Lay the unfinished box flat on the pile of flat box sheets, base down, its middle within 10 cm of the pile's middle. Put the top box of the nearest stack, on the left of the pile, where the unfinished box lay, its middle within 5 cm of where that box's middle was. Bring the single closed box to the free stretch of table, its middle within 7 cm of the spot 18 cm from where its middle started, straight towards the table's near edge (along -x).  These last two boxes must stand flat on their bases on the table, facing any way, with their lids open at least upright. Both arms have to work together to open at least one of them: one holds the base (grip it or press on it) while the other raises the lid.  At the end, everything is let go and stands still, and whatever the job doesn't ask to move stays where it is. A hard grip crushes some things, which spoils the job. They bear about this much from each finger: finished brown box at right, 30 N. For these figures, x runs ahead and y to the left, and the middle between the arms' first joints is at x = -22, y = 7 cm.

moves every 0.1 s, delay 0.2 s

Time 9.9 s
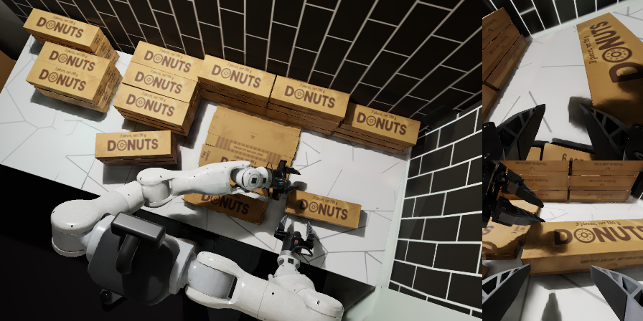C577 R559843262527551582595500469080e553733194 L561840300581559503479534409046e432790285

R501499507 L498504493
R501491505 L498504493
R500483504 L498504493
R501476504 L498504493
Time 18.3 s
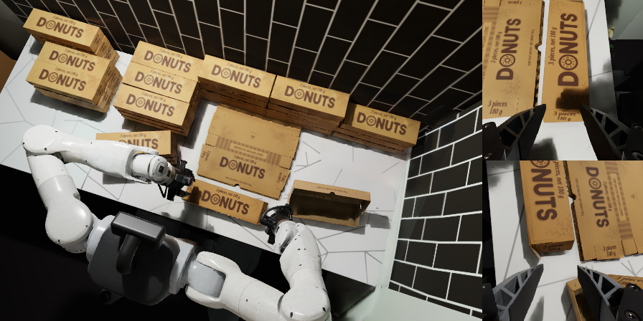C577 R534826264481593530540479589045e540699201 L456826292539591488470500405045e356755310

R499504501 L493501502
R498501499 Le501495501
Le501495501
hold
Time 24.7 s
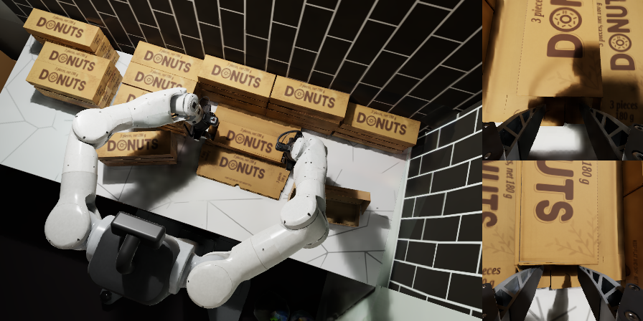C577 R551842328482595524529482594045e546732253 L476842351535593489470500405045e393748321

hold
L498501501
L499500501
hold
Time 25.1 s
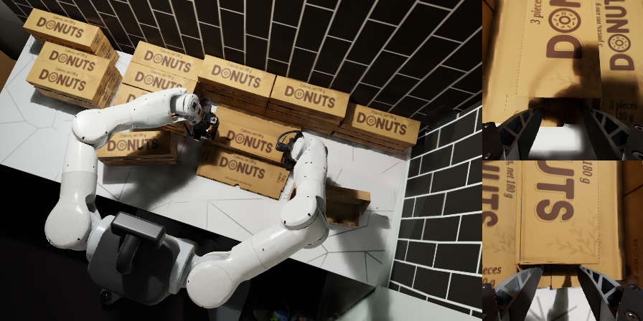C577 R551842328482595524529482594045e546731253 L477842351536593489470500405045e392749321

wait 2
R500485500 L500484500
R500471500 L500469500
R498450501 L500447499
R497438499 L497436496
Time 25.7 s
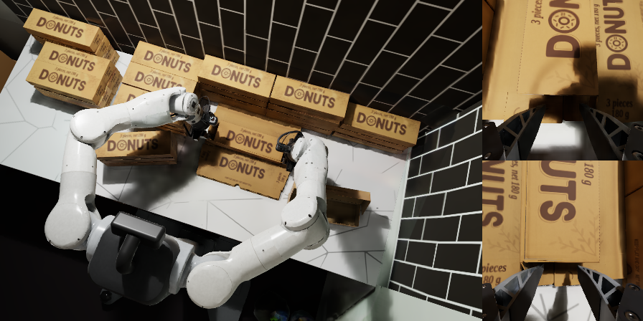C577 R551840327481596522529484594045e547729251 L476839350535593489471499404045e391747321

R491431493 L489431488e467474496
R485430485 L481433479e459478492
R467440485502498501500 L465446476500499498500
R454448490503496501500 L450458478501498499500
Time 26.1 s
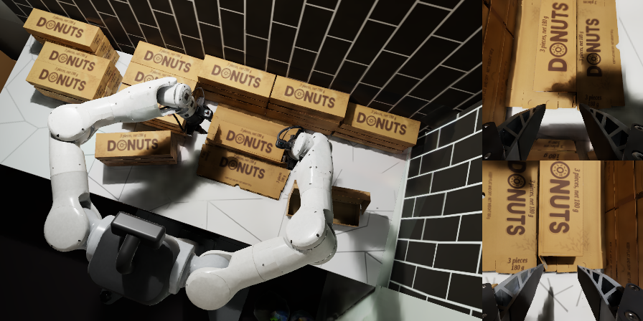C577 R548818323482596521529485594045e548718242 L472815347535593489471499404045e380736320

R440469498502494502500e499491488 L436478483501495500500
R432484507502493503500e497497505 L432491486501494499500
R429498507501492503500 L428499488500493500500
R429502507500491502500 L428499489500493500500
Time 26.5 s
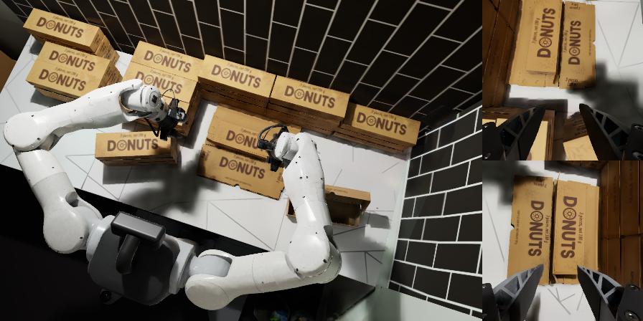C577 R528801320479595522525483595045e547710233 L450801339536593491476500403045e357732311

R429502508500491502500 L429499490500493500500
R429503508500491502500 L430499490500493499500
R429504506499491503500 L430499490500493499500e463527440
R428504506499491503500e481506537 L430500490501493499500
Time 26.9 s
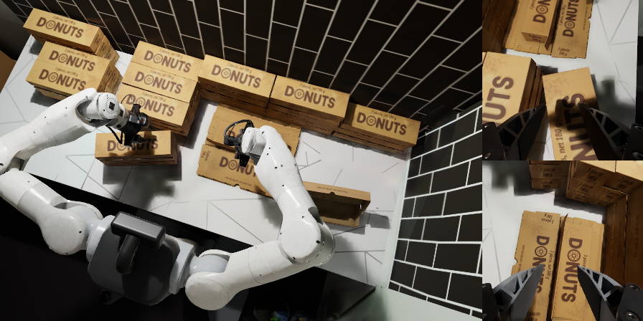C577 R500800324472594521515482597045e543709243 L419801334536593494486499401045e334737290

R429504507499491502500e479508538 L429500490501493500500
R428505507499492502500 L429500490500492500500
R432504507500492502500 L434499492500492499500
R435504506500492502500 L437499493500493499500e495492457
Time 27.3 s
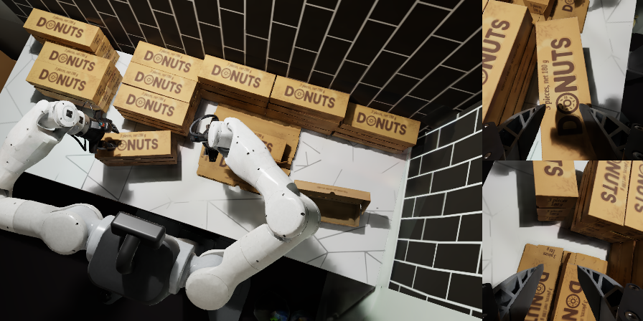C577 R472800328466593518505483598045e535710257 L390801329537593498495500400045e323746266

R449503504500494502500 L449500495500494500500e497483468
R460503502500495501500 L458502494499495502500
R479502502 L479501496
R492501500 L493500500
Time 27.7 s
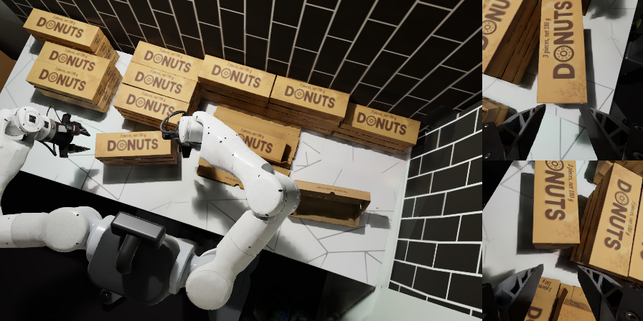C577 R451801330462591515497482598045e525711268 L369801327538593501503500400045e321746251

hold
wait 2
R498513499 L501514499
R497526498 L502527498
R497537494 L503536494
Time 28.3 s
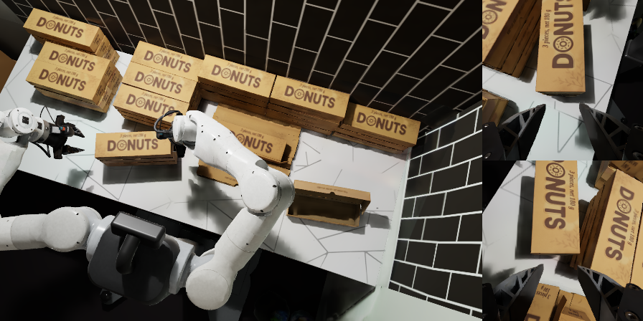C577 R446802331462591515495482598045e521712271 L364802327537593502505500400045e321745249

R496539494 L503538494e500487500
R489531494 L509530494e500486504
R483522496 L515521495
R484510498 L516510498
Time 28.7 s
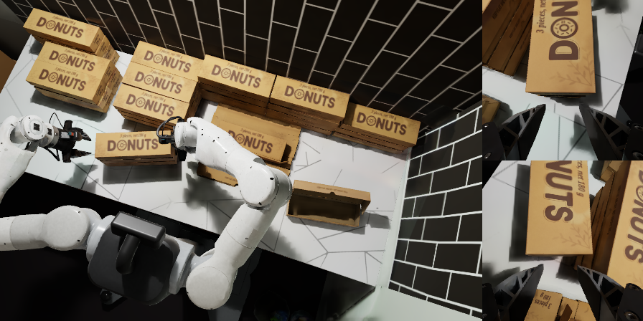C577 R444815330462591515495482598045e520718274 L365815326537593503505501400045e321743249

R487503498 L513503498
R489500499 L511501499
R488500499 L512500499
R488492498e491491501 L511493499
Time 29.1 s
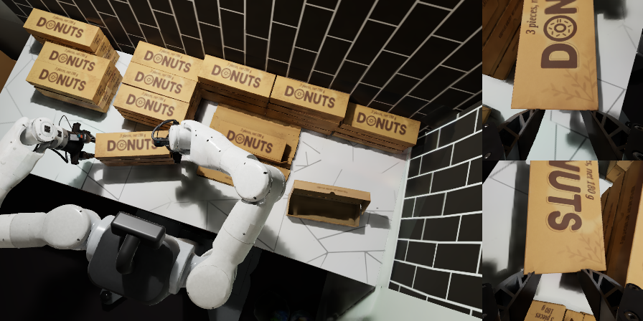C577 R440819329463592515495483598045e517721277 L369819326536593502506500400045e321742251

R489485497500498502500e493486498 L511486498
R489478498500497502500 L511479499501502498500
R489476495500497503500 L510477499501502498500
R488482496500498503500 L510485499501502498500e500494500
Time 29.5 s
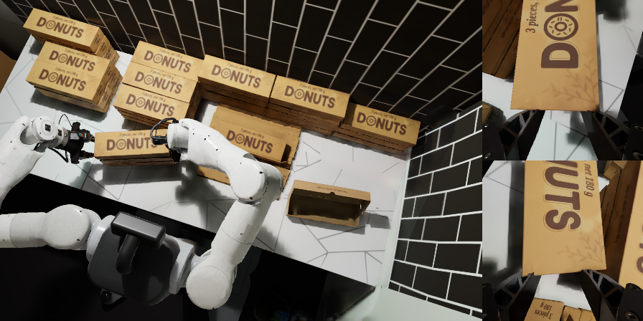C577 R440817330465592515497483598045e515718277 L370816326535594502507499400045e321742251

R489490496500498503500 L510493499501502498500e500494501
R488495495499498503500 L510498496499502498500
R488495496500498503500 L510498497499502497500
R488495496500498503500 L510498497499502497500
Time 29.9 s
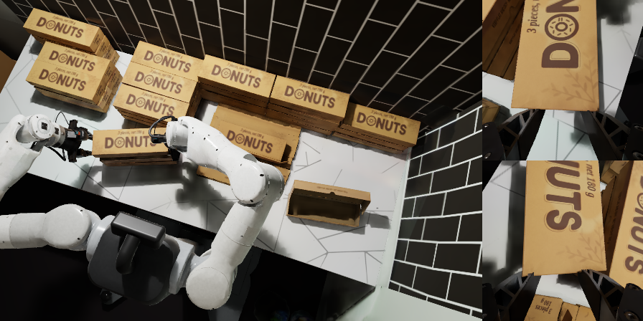C577 R440813330464592515496483598045e516716276 L370812326535594503507501400045e321741250

R488496496500498503500 L510498497500502498500
R488496495500498502500 L510498497500502498500
R488496495500498502500 L510498497500502498500
R488496495499498503500 L510498497499502498500
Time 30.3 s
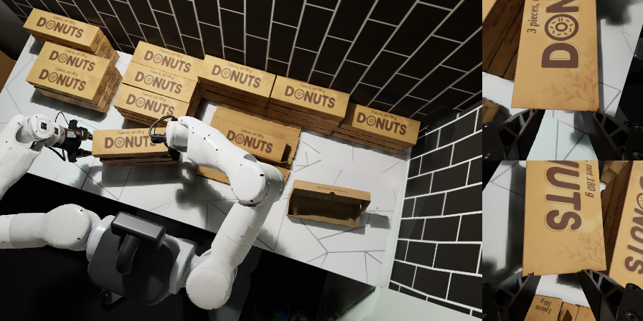C577 R440813330464592515496482598045e516716276 L370812326535594503507501400045e321740250

R488495495499498503500 L510498497499502498500
R488495496500498503500 L510498497500502498500
R488495496500498503500 L510498498500502498500
R488496495500498503500 L510498497500502498500
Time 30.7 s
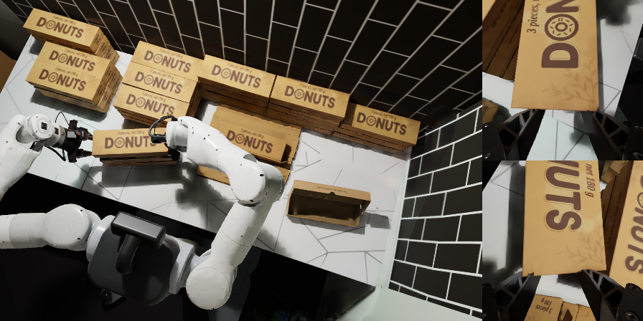C577 R440813330465592515497483598045e516716276 L370812326535594503507500400045e321740250

R488496495500497503500 L510499497500502498500
R499496488499499503500 L520499492499504498500
R509496480 L531498487499505498500
R521496474500502503500 L543498483500506497500
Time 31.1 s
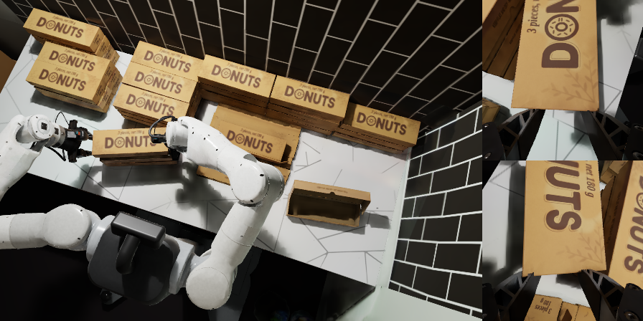C577 R441813330465592515497482598045e517715275 L370812326535594503507501400045e321740250

R527495471500503503500 L549498480500507497500
R529494469500503503500 L551498477499508497500
R529493470500502503500 L551497477499508497500e501495516
R529494470500502503500 L551497476499508497500e501495520
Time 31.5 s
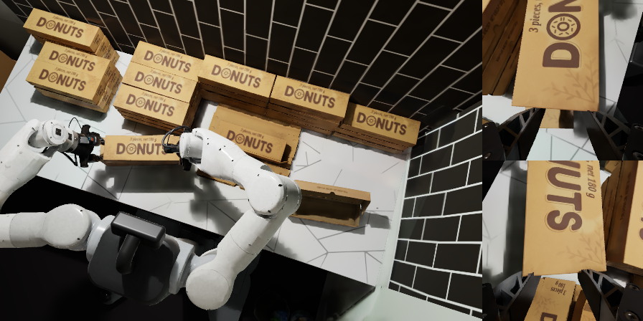C577 R453813320465592517501483599045e527714267 L382812321535594502503501400045e321741252

R528494469500502503500e534504461 L550498475499508498500
R527494470501503503500e533507457 L550498475499508498500
R527494469500503504500 L550498475499508497500
R527494469500502504500 L550497474499509497500
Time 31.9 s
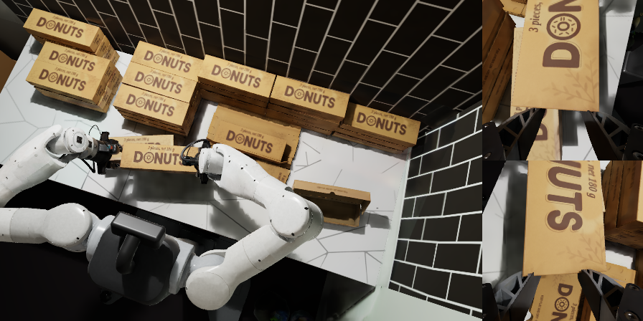C577 R469813310467593519507482598045e540713252 L398812314535594500498501400045e322740259

R526493470501502504500 L549497474499509498500
R526493471501503504500 L549497475499508498500
R525493471501503504500 L548497475499508497500
R524495472501502504500 L547499475499509497500
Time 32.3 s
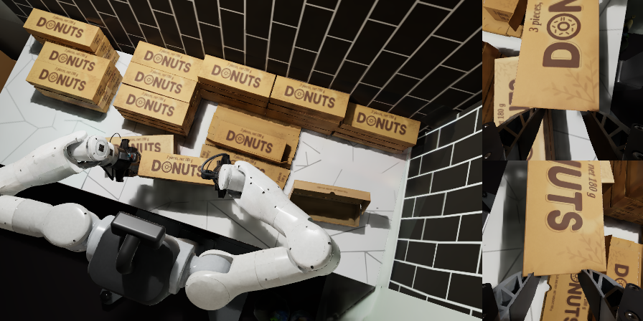C577 R485814298469593520513483598045e550717232 L415812307535594498492500400045e325742272

R523496473502502505500 L547501475499509498500
R521501473502503505500e505569429 L545506476500508498500
R519504476503503505500e490611426 L543509479501508498500
R515509479503503507500 L539515482501507499500
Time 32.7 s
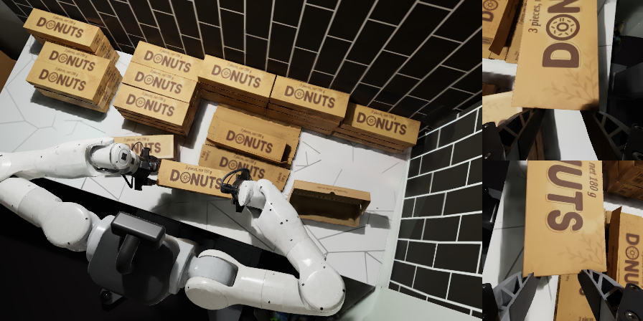C577 R502815286472594521518484597045e554730208 L432814299536593493484499401045e333745290

R514517477502505508500 L538519485501506499500
R512526474500505508500 L537523481499506499500
R512530473499503506500 L537525480498506498500
R511533476498502505500e482505475 L536528480498505498500e542513524
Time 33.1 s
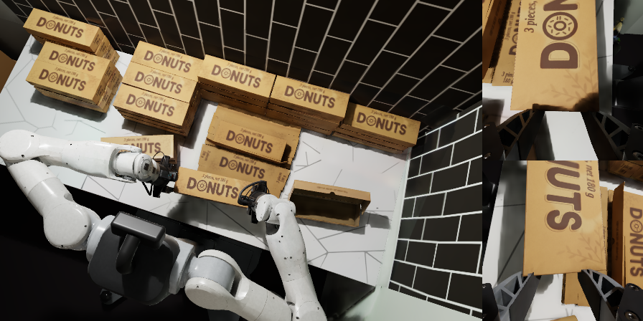C577 R515820279473593526523480595045e547762185 L446822294535594493478501402046e348747306

R511535480498502505500e488497482 L534530482498504497500e541511520
R506535485499500504500 L529529486499503497500
R502534490499500503500 L525528488499502497500
R495525494499499503500 L517520490499501496500
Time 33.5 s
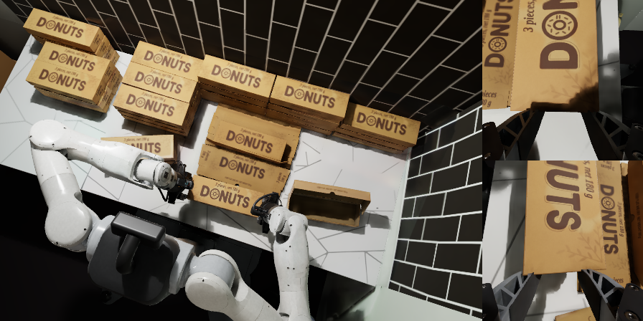C577 R525834271472592526527481594045e540766176 L457835290533594491474500404046e363753314

R491516498500498503500 L512512493499501496500e513496505
R489511501501498503500 L510508495499501496500e513491506
R489510501501498503500 L510507497500501497500
R495504499501498503500 L504502498499501497500
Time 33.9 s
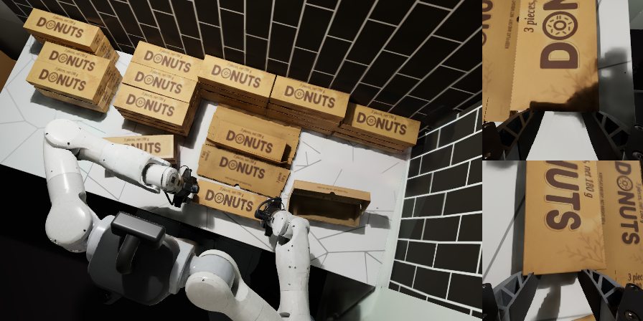C577 R528844269472592526528483594045e540766176 L460845288533594490473500404046e369756316

R500500497501498503500 L497498500499501496500
R507499496 L491496502e490485499
R513500495 L485498503e490484499
R510500497 L489500504
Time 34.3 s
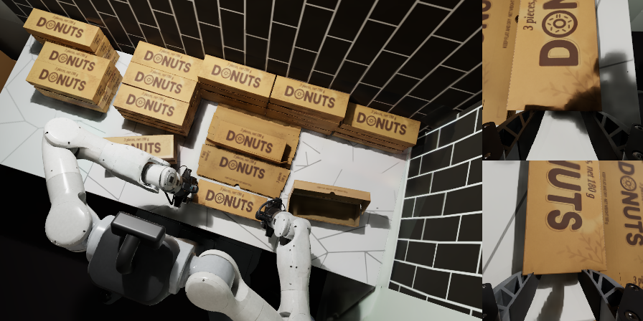C577 R528846269469591526527482595045e540766176 L459846288536593489472500404046e369754316

R503501498 L496500502
hold
hold
hold
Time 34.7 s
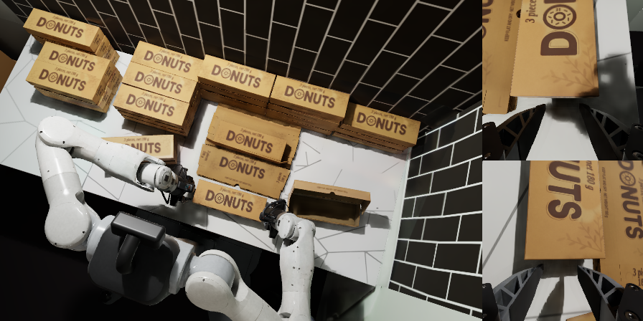C577 R531846268469591526527482595045e539766175 L456846289536593489472500404046e366750316

R500488494 L499494500
R499476488 L498488500
R485467481501503506500 L499480502
R474464476503506511500 L500475504501500499500
R457479481506511519500 L505478511503501493500
R444495487507515527500e456502469 L508483516504502488500e481487492
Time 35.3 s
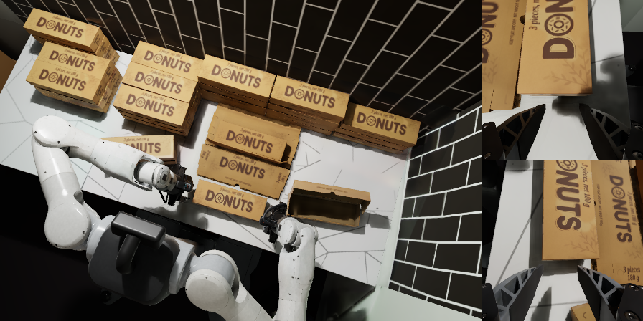C577 R528835263465589528530482594045e532767169 L455840289536593489472500404046e364748315

R440502490508516529500e454500472 L507492520505501487500e481492491
R440504488507515529500 L508497520505501487500
R438503492507515528500 L508500519504501487500
R440503495507515525500 L508501520504501487500
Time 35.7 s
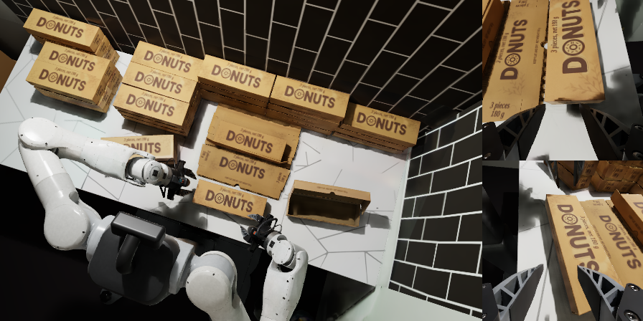C577 R506831258443568546552487584045e515769157 L459834295552585494470511405046e357744312

R440505502504511516500 L507503519504501487500
R440507509501507509500 L507503519504501487500
R441504515500503503500 L507503519504501488500
R444505517 L507503519504501488500e494514494
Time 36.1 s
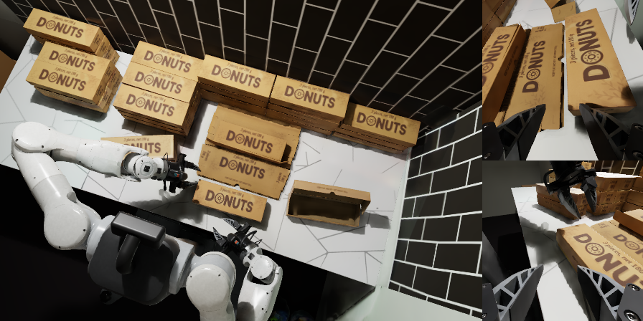C577 R481834257435546560568499574045e496771152 L464833303569573497471524407046e352746309

R455501516 L506503515503500491500e495514495
R466501513500500500500 L504503512502499493500
R482500507 L503501507501500496500
R495497504 L499502503
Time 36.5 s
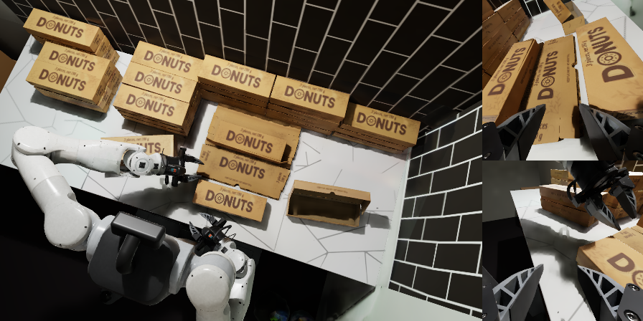C577 R460836262436547561569501573045e489774152 L467833310579561500474533409046e350750308

R500499502 L500501501
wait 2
R496508507 L509508498
R493516512 L517515495500501500500
R495516517500501500500 L515517489
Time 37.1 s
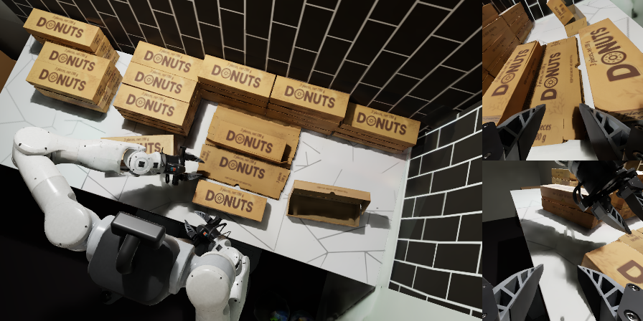C577 R457837264436547560569501573045e487776153 L468834311581559500475534409046e351751308

R498513519 L509515487
R500506515 L503510488
R502501510 L499506491
R501500506 L498504493
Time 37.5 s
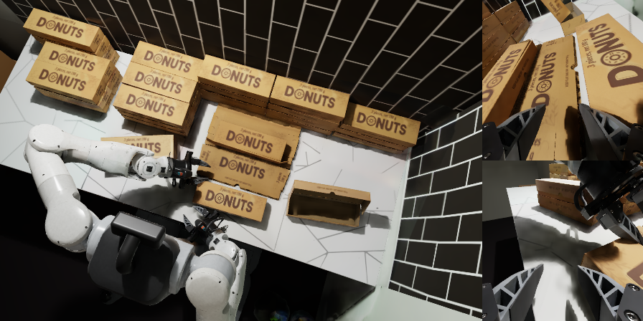C577 R455842270436547561569501572045e487782157 L473839307581559499474534410046e357755311

R501500505 L498503492
R501493504 L497504492e496505497
R501485503 L498504492e497505497
R502478504503501500500 L498504492
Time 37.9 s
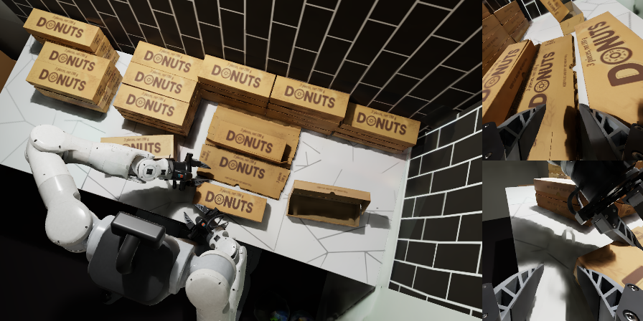C577 R455843271436547560569501572044e487785159 L473840306581559501475536410045e357756311

R503475506503501501500 L498504491
R504476508504501502500 L498504491
R504476510505501503500 L498504491
R505479512504501503500 L497505490
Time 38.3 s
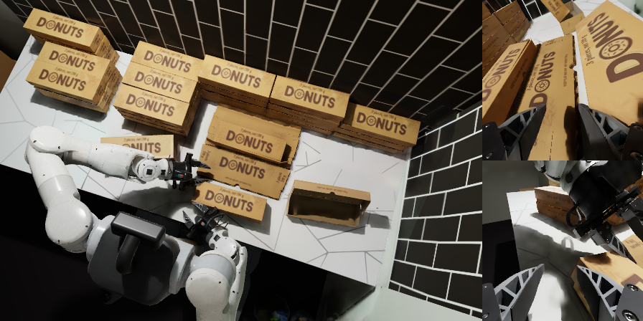C577 R455835272435545561569501572043e487783158 L473840307581559501475536410044e356757310

R506480514504501502500 L497505490
R508482516504501502500 L498505489
R508484516504501502500 L498505489
R507492511 L498505489498502501500
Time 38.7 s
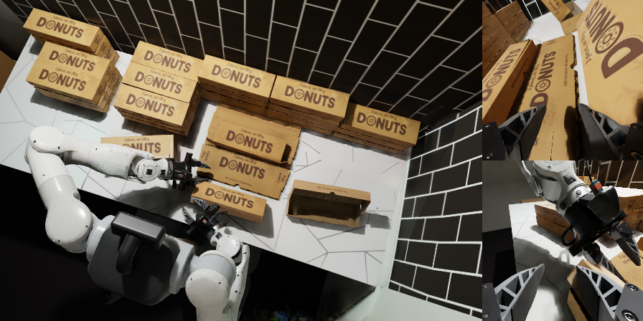C577 R455826276433538563569501572043e488785159 L473840307581558502476536410044e356757310

R505499505 L498505489498502501500
R504503502 L497505489498502501500
R504503501 L497505489497502501500
R504503501 L497505489497502501500
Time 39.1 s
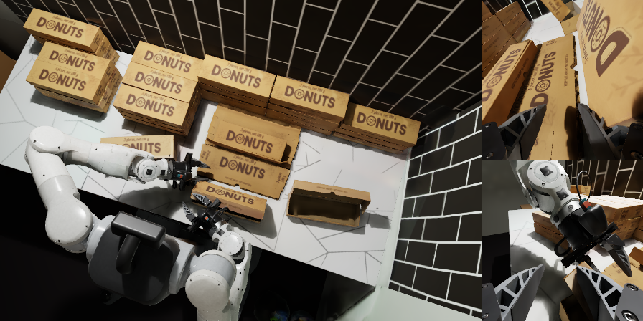C577 R456822279432535564569500573043e488787161 L473840307581558502476537410043e356757310

R504503501 L497505489498501501500
R504503501 L497505489
R504503501 L497505489498502502500
R504503501 L497505489497502502500
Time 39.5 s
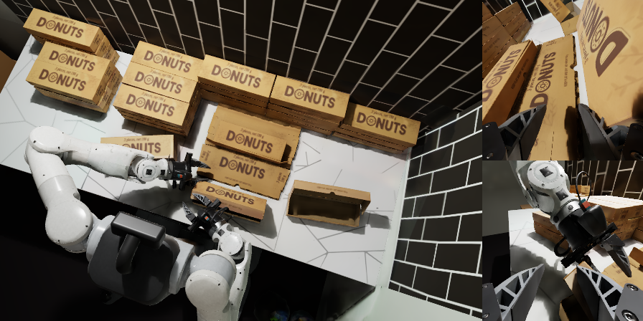C577 R456822279432535564569500573043e488787161 L473840307582558502476537410043e356757310

R504503501 L498505489497502501500
R504504501 L498505490
R504504501 L498505490
R504504501 L498505490
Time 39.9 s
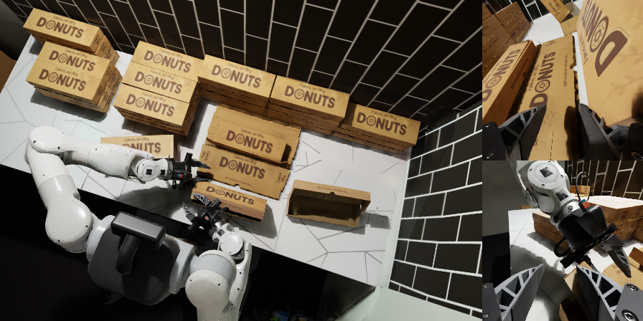C577 R456822279432535564569500573043e488787160 L473840307581558501475536410043e356757310

R504504501 L497505490
R502498496 L500501497
R500493490 L502497504
R503499482 L491487510
R506507475499501499500 L479477515
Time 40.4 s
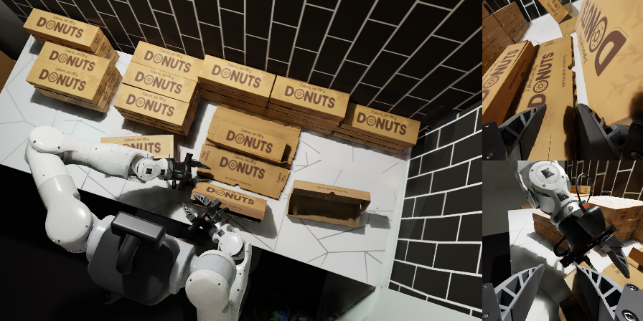C577 R457822279432535565569500572043e488786160 L473840306581558500474535410043e356757310

R513515468497503499500 L470477496497500500500
R517518464496504499500 L468479477493500500500
R527518469495508499500 L473486457489499499500e465500467
R535516477494512498500 L479492448488498498500e470506467
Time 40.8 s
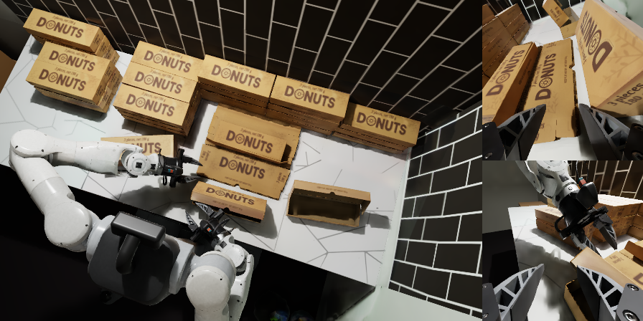C577 R461823269435537567571498570044e485775153 L464833306581559496473530409045e346751304

R540515481495513498500 L480497441486498499500
R540514483495513498500 L480497441485498499500
R540516488495513498500e478498502 L483499441486499499500
R539516493496512498500e478508505 L485501442486499499500
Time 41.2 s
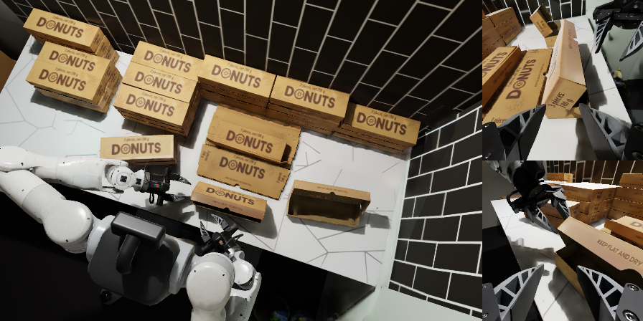C577 R475829260447542574581500558044e480766149 L454829286582556488476515404045e335751292

R528515509499508499500 L501512460491499500500
R514513520500503499500 L517523478496499501500
R508512524 L522522487e523530522
R507512522 L519518491e518527512
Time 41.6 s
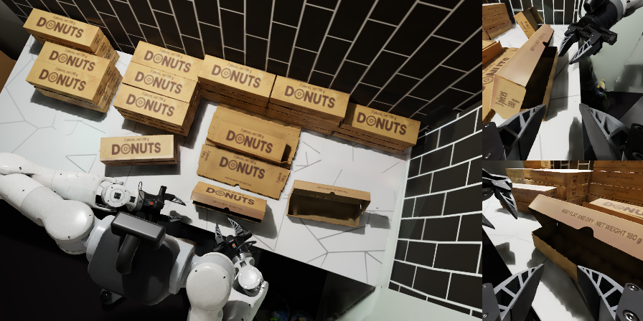C577 R488836260458547578588501547044e476769151 L453832268583553482478501402045e334754289

R505511514 L512510499
R503508507 L505504504
R501509501 L502501508
R501510499 L503500509
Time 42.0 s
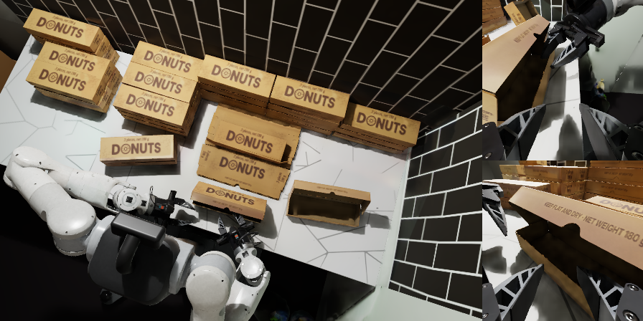C577 R490840267459547578588500547044e480777154 L459838265582553481477500403045e341762296

R500509498 L505493513
R500509496 L506486518
R500508495 L507477522
R500508495 L507471522
